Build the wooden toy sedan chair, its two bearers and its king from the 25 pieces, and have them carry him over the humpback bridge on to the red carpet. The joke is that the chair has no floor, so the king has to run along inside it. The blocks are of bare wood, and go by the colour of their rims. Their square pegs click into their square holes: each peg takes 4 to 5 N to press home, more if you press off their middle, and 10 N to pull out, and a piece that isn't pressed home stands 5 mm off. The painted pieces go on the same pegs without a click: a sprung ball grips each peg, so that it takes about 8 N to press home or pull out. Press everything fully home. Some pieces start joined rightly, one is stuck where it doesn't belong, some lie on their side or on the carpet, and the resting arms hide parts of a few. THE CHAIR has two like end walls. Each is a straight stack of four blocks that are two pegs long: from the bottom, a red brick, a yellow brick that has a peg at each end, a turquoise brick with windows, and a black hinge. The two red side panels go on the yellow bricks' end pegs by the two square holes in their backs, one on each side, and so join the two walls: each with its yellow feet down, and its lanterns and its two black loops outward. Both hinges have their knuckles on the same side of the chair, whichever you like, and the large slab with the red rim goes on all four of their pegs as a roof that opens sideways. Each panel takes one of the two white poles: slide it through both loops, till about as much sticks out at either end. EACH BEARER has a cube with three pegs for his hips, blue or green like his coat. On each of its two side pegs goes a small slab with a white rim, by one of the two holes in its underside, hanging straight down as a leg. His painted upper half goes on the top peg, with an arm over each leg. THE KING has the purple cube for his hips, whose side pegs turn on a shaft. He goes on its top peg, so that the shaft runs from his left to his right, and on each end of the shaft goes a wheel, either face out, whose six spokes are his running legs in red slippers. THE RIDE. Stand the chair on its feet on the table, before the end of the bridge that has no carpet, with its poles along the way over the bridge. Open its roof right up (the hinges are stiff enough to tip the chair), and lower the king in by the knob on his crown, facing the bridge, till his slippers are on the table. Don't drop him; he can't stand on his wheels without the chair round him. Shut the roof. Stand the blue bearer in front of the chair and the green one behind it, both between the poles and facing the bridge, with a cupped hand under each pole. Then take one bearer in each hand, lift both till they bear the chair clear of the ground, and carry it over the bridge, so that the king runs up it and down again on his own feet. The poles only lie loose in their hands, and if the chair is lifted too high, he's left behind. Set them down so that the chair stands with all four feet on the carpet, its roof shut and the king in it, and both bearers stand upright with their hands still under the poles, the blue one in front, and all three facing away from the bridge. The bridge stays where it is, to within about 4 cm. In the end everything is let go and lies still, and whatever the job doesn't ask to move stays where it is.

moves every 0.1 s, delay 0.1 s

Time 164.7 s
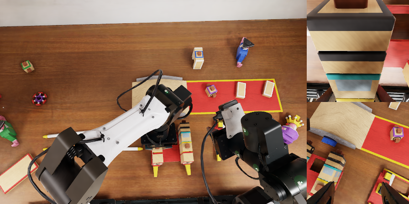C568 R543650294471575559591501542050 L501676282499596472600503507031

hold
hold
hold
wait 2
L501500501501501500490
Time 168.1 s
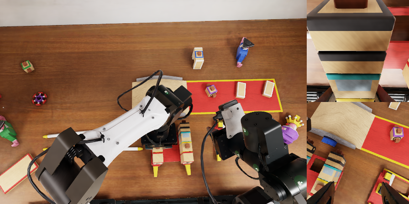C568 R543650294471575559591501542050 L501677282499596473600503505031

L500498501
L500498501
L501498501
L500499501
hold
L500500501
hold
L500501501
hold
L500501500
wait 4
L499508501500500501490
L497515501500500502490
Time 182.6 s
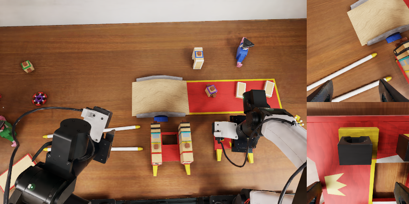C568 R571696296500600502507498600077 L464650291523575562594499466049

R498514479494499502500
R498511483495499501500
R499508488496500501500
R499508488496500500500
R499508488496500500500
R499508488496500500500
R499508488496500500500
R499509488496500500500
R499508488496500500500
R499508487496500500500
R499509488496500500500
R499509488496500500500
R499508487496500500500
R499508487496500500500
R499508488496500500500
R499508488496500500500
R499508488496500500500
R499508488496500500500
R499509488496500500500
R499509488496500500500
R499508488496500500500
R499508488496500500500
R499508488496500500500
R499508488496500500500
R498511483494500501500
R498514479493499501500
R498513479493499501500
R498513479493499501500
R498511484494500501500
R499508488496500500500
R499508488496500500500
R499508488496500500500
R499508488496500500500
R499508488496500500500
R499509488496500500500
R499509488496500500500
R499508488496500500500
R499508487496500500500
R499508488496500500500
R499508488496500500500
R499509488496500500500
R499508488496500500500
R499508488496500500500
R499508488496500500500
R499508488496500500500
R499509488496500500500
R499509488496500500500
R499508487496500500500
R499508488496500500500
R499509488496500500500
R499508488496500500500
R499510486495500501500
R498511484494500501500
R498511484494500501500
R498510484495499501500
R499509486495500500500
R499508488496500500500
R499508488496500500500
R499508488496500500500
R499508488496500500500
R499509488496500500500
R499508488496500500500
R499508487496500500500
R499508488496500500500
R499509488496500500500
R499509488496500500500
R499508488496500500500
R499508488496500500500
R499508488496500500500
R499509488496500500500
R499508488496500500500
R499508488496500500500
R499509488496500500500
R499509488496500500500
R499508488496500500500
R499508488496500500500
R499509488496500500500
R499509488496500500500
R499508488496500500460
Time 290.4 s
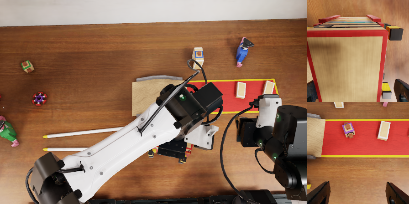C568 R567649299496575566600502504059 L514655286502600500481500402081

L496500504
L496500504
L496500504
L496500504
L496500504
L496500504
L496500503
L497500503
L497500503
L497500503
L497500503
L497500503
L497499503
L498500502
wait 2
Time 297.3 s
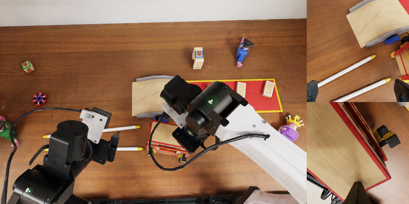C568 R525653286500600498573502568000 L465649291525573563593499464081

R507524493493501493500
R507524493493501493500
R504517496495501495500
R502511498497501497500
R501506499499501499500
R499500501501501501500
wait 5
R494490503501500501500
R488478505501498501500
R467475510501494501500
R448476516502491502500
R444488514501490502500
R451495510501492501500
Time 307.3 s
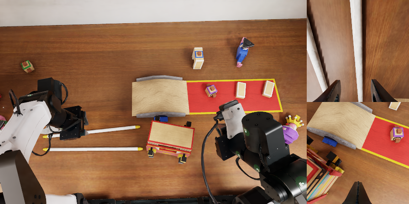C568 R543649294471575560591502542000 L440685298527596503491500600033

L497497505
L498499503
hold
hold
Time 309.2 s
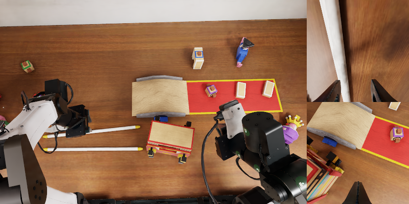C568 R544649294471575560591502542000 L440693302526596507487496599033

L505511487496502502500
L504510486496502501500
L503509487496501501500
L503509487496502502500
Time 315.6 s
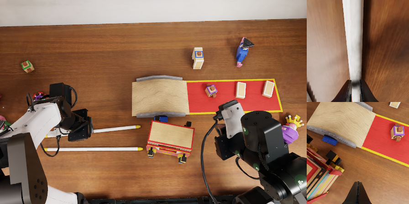C568 R543650294472578556591503542000 L442695297525597500489503599010

R445474502472504509500 L515436541522518497491
R438477502470508509500 L520440546526522496491
R438483500470511507500 L523450539524522495490
R444491497473512504500 L521472525517517495490
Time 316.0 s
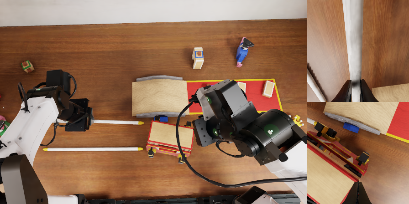C568 R527648294472592526591518537000 L446681305525596510506488599010

R449497496476512502500 L518486518513512495490
R462501495483510501500 L512493513510507496491
R471502495488508501500 L509496508506504496490
R483501495494505501500 L506497502503502496491
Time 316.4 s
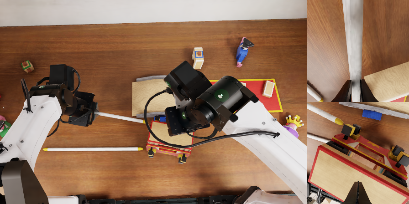C568 R513650293474597505594524522000 L450678310528594517518477596010

R489499497497503502500 L505496501502501496491
R492496498 L505496501502501496490
R493496499 L505496502502501496491
R494496499 L505496502502501497490
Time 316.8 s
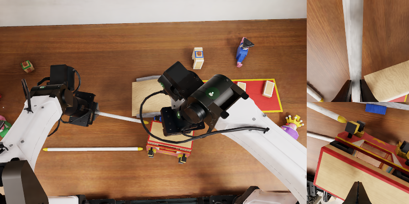C568 R512651292474597501595525518000 L450678310529594518519477595010

R494496499 L504496502502500497490
R494496500 L504496502502500497490
R494496500 L504496502502500497491
R494497500 L504496502502500497490
R494496500 L504496502502500497491
R494497499 L504497501502500497491
R494497499 L503497500
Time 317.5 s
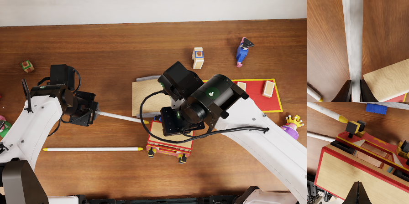C568 R511651292474597501595525518000 L450678311530594518519476595010

R495497499 L501497500
R495497499 L500496501
R495497499 L500496501
R495497499 L500496501
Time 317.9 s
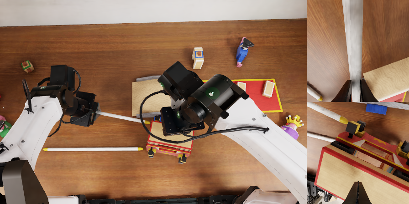C568 R511651292474597501595525518000 L451678311531593518519475595010

R495497499 L500496501
R495497500 L500496501
R496497500 L500496501
R497497501 L500497501
R497497501
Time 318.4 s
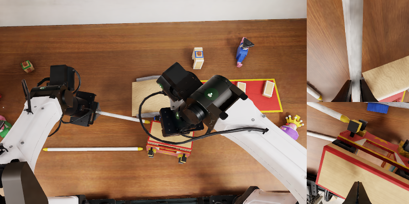C568 R511651292474597501595526518000 L451678311531593519519474595010

R497497502
R497497502
R498497502
R498498501
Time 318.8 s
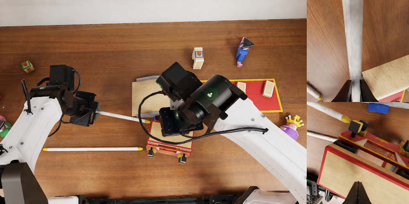C568 R510651292474596501595526518000 L451677311532593519519474595010

R498498501
R498498501
R499498501
R499498501
R499498501
R499498501
R499498501
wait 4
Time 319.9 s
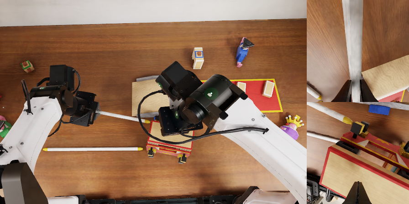C568 R510650292473596502595526518000 L451677311532593519519474595010

hold
R499505499 L503500499
R498509499501499501500 L506500498500499501491
R498510499 L506500498
R504514495 L506501497
R506515493497500497500 L503502498499498502491
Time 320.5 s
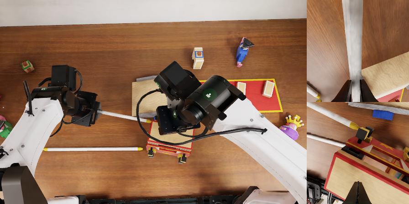C568 R508650293471596504594528519000 L453677311532593520518473594010

R507514493497500497500 L502502497499498502491
R507514494497500496500 L501502498499498502491
R508516493497500495500 L499503498
R509517494497500495500 L499503499
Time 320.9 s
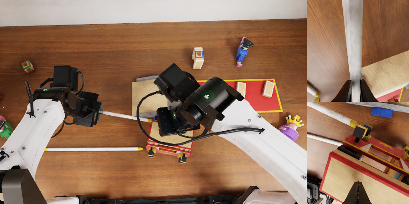C568 R509652293472596503594527519000 L454676311532592521517473595010

R509516494497500495500 L499503498
R509514496497501495500 L499503498
R508512496498501496500 L499503498
R508511497498500496500 L499503498
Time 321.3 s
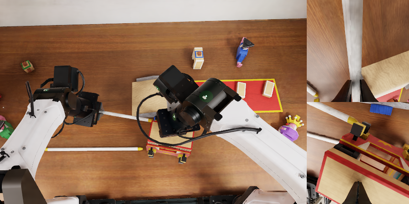C568 R509653292473596501595526519000 L454677311532592521517473595010

R508511496498500496500 L498502499
R507511496498500496500 L498502499
R508511497498500496500 L499502499
R508511497498500496500 L499502499
R508511497498500496500 L499502499
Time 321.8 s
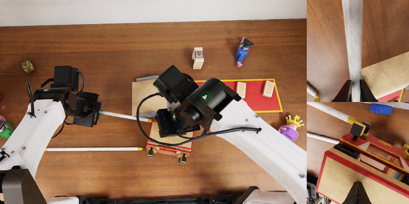C568 R509653292473596501595526519000 L454677310531593521517473595010

R508511496498500496500 L499502499
R508511497498500496500 L499502499
R507510496498500497500 L499502499
R507510496498500497500
R507511496498500497500
R507511496498500496500
R507511496498500496500
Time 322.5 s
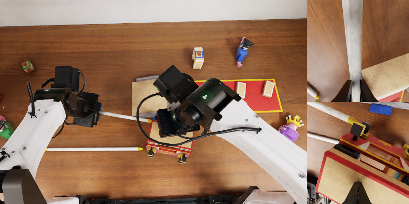C568 R509653292473596501595526519000 L454677310530593520517474595010

R507510496498500497500
R507510496498500497500 L504500499
R507510496498500497500 L508500498
R507511496498500497500 L511500498
R507511496498500497500 L510499498
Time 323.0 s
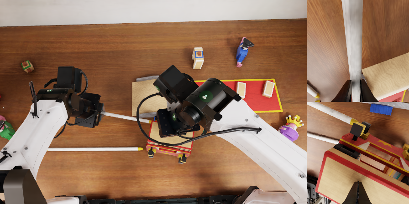C568 R509653292473596501595526519000 L455678310530593520518474595010

R507511496498500496500 L507498499
R507511496498500496500 L506498499
R507510496498500497500 L507499499
R507510496498500497500 L506499499
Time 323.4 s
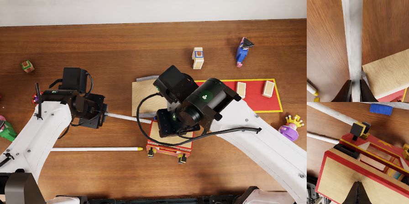C568 R509653292473596501595526519000 L458677309530593520518474595010

R507511496498500497500 L505500499
R507510496498500497500 L504500499
R507510496498500497500 L503499500
R507511496498500497500
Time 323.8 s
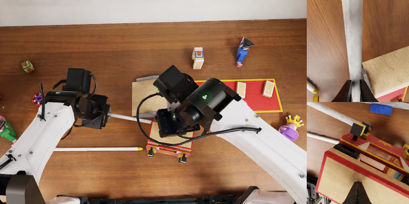C568 R509653292473596501595526519000 L460677309531593520518474595010

R507510496498500497500
R507511496498500496500
R507511496498500496500
R507510496498500497500
R507510496498500497500
R507510496498500497500
R507510496498500497500
R507511496498500497500
R507511496498500496500
R507511496498500496500
R507511496498500497500
R507510496498500497500 L504500500
R507511496498500497500 L510500499
R507511496498500497500 L518501497
R507510496498500497500 L523501496
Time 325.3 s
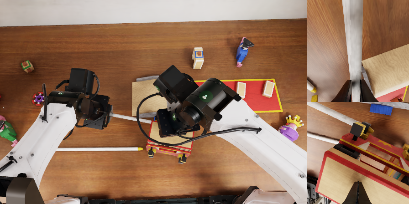C568 R509653292473596501595526519000 L462677309530593520518474595010

R507511496498500496500 L516501496
R507511496498500496500 L514502496
R507510496498500497500 L514502497
R507510496498500497500 L515502497
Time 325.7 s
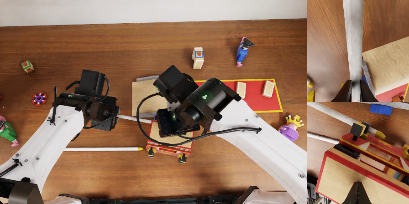C568 R509653292473596502595526519000 L468677308530593520517474595010

R507510496498500497500 L512502498
R507510496498500497500 L510502498
R507511496498500497500 L510502498
R507511496498500497500 L507502499
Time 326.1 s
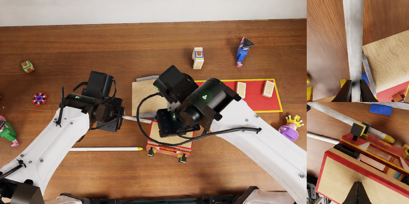C568 R509653292473596502595526519000 L472677307530593520517474595010

R507511496498500496500 L507502499
R507511496498500496500 L507502499
R507510496498500497500 L507502499
R507510496498500497500 L506502500
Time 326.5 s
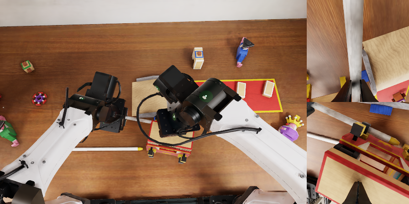C568 R509653292473596502595526519000 L474677306530593520517474595010

R507510496498500497500 L504502500
R507511496498500497500 L503502500
R507511496498500497500 L502502501
R507510496498500497500 L501502501
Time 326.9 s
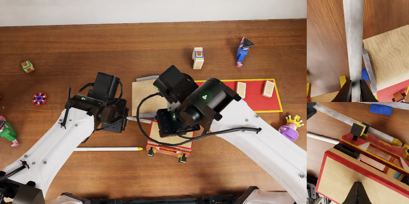C568 R509653292473596502595526519000 L475677306530593520517474595010

R507511496498500496500 L501502501
R507511496498500496500 L501502501
R507510496498500497500 L501502501
R507510496498500497500 L501502501
R507510496498500497500 L501502501
R507511496498500497500 L501502501
R507511496498500497500 L501501501
R507511496498500496500
R507511496498500496500
R507510496498500497500
R507510496498500497500 L504501500500501501490
R507510496498500497500 L508500499500501502490
R507511496498500497500 L510500498
R507511496498500497500 L511500497
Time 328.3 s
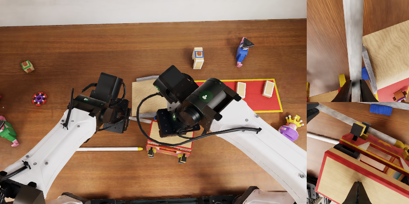C568 R509653292473596502595526519000 L477677306530593521518473595010

R507511496498500497500 L511500498
R507511496498500496500 L512500498
R507511496498500496500 L508500499
R507510496498500497500 L507501499
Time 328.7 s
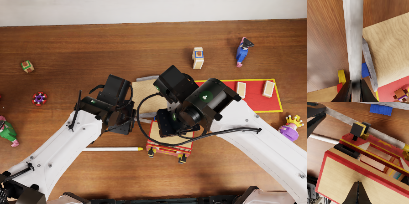C568 R509653292473596502595526519000 L481677305529593521518473595010

R507510496498500497500 L507501499
R507510496498500497500 L508501499
R507510496498500497500 L510501499
R507510495497500497500 L511501498
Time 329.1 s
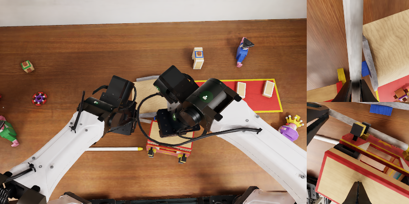C568 R509653292473596502595526519000 L482677305529593522518472594010

R507510496497500497500 L510501499
R507510496498500497500 L509501499
R507510496498500496500 L507502499
R507510496498500496500 L505502500
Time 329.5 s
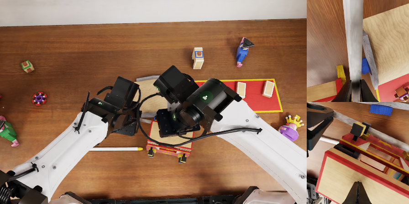C568 R509653292473596502595526519000 L484677304528593522518472594010

R507510496497500497500 L504501500
R507510496497500497500 L503501500
R507510496497500497500 L503501500
R507510496498500496500 L503501500
R507510496498500496500 L503501500
R507510496498500496500 L503501500
R507510496497500497500 L503501500
R507510496497500497500 L503501500
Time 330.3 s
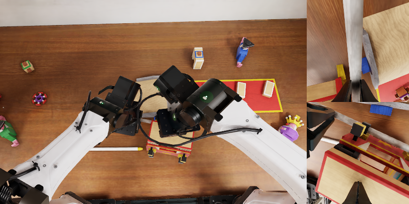C568 R509653292473596502595526519000 L485677304528594521518473595010

R506510496497500497500 L502501500
R507510495498500496500 L502501500
R507510496498500496500 L502501500
R507510496498500496500 L502501500
R507510496497500497500 L502501500
R507510496497500497500 L502501500
R507510496497500497500 L502501500
R507510495498500496500 L502501500
R507510496498500496500 L502501500
R507510496498500496500 L500501500500500500522
R507510495497500497500 L498501501499500500522
R507510495497500497500 L498501501500500500517
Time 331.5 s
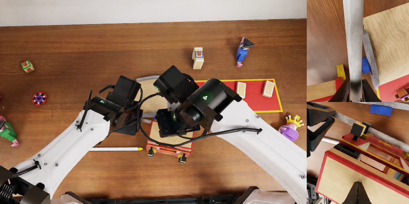C568 R509653292473596502595526519000 L485677304528594520518474595022

R507510496497500497500 L498497501
R507510496498500496500 L498496501
R507510496498500496500 L498495501
R507510496498500496500 L498495501
R507510496497500497500 L498495501
R507510496497500497500 L498495501
R507510496497500497500 L498496501
R507510496498500496500 L498496501
R507510496498500496500 L499496500
R507510496498500496500 L499496500
R507510495497500497500 L499496500
R507510496497500497500 L499496501
R507510496497500497500 L493496502
R507510496498500496500 L488496502
R507510496498500496500 L479497504
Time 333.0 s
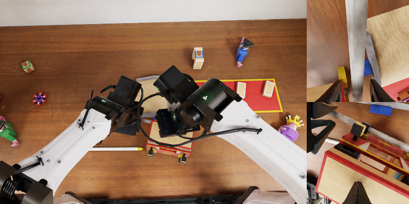C568 R509653292473596502595526519000 L485678305527594520518475595031

R507510496498500496500 L473497504
R507510496497500497500 L469499502500503499500
R507510496497500497500 L467501499500504498500
R507510495497500497500 L468502497499505498500
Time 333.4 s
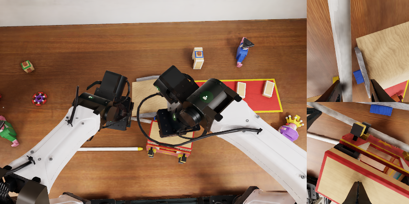C568 R509653292473596502595526519000 L476677309527594523515473595031

R507510495498500496500 L472502495499505499500
R507510496498500496500 L483502493499505499500
R507510496498500496500 L486502493499505499500
R507510496497500497500 L486502493499504498500
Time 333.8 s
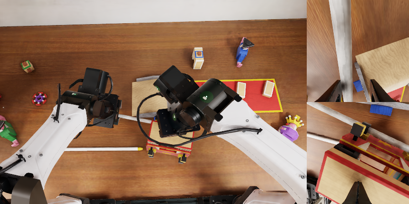C568 R509653292473596502595526519000 L468677310527593523516472595031

R507510496497500497500 L486502493499503499500
R506510496497500497500 L488502493498503499500
R507510496498500496500 L490503492498503499500
R507510496498500496500 L490502494499503499500
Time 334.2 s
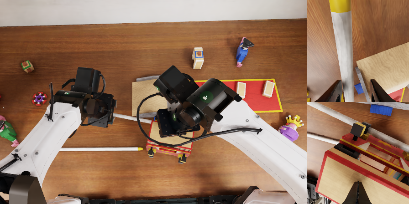C568 R509653292473596502595526519000 L463678311528593523517472595031

R507510496498500496500 L494502494499503498500
R507510496497500497500 L494502493498503498500
R507510496497500497500 L494503493498502498500
R507510496497500497500 L493503494
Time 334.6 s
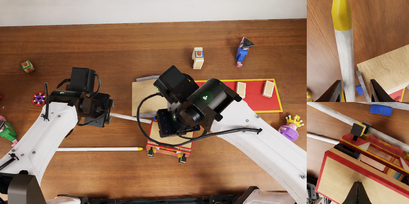C568 R509653292473596502595526519000 L461678311528593523518471594031

R506510495498500496500 L494503494
R507510496498500496500 L496503493498502499500
R507510496498500496500 L498503493498502499500
R506510496497500497500 L499503493497502499500
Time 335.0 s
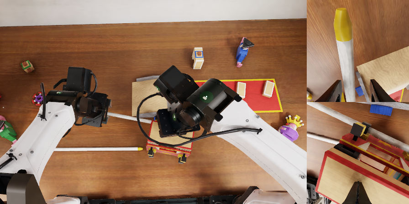C568 R509653292473596502595526519000 L460677311528593523518471594031

R507510496497500497500 L499503493497501499500
R507510496497500497500 L499503494
R507510496498500496500 L499502495
R507510496498500496500 L499503494
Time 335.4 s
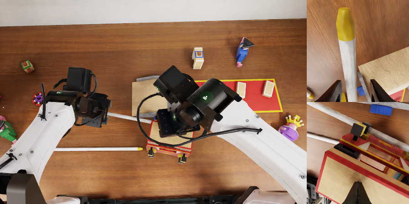C568 R509653292473596502595526519000 L460678311528593523518472594031

R507510496498500496500 L499502494
R507510496497500497500 L499502494
R507510496497500497500 L499502495
R507510496497500496500 L499502495
R507510496498500496500 L499502495
R507510496498500496500 L499502495
R507510496497500497500 L499502495
R507510496497500497500 L498504493497501498500
R507510496497500496500 L498505491496501498500
R507510496498500496500 L498505491496501498500
R507510496498500496500 L499505491497501498500
R507510496497500497500 L500503494
R507510496498500497500 L500502496499501499500
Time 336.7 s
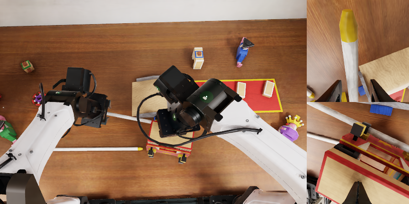C568 R509653292473596502595526519000 L459678311529593522518472594031

R507510496497500497500 L500502496
R507510496497500496500 L500503495
R507510496498500496500 L500503495
R507510496498500496500 L500503495
R507510496497500497500 L500503495
R507510496497500497500 L500503495
R507510496497500496500 L500503495
R507510496498500496500 L500503495
R507510496498500496500 L500503495
R507510496497500497500 L499502497
R507510496497500496500
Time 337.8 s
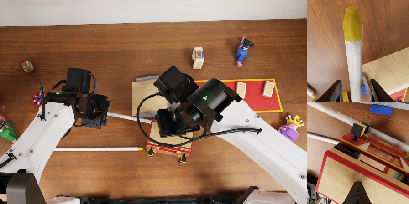C568 R509653292473596502595526519000 L460678310530593521519473594031

R507510496497500496500
R507510496498500496500
R507510496498500497500
R507510496497500497500 L500500499499500501495
R507510496497500496500 L500500499499500501495
R507510496497500496500 L500499500500500500495
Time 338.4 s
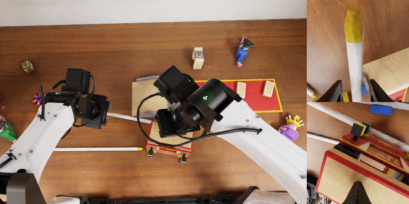C568 R509653292473596502595526519000 L459678310530593521519473594028

R507510496498500496500 L500499501500500500495
R507510496497500497500 L500499501500500500495
R507510496497500496500 L500499501500500501495
R507510496497500496500 L500499501500500500495
